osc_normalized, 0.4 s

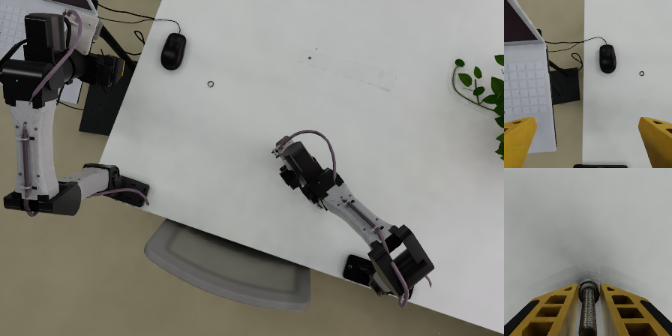R 219 -62 30, 21 33 -92, 84 -54 0, 18. L 273 443 315, 49 0 -87, 1 -100 0, 94. Camera 72 8 1246, 8 3 -100, 32 -95 0

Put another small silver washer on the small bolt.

[0.002, -0.004, -0.003, 0.000, 0.000, 0.000, 1.00, 0.000, 0.000, 0.000, 0.000, 0.000, 0.000, -1.00]
